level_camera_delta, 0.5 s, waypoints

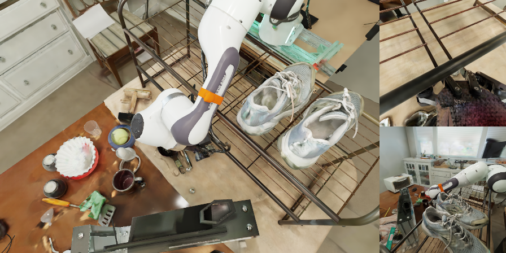R 69 750 298, 62 77 14, 22 0 -97, 49. Camera 790, -1 89 46, 100 1 0

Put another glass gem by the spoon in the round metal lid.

R420473442504570509512
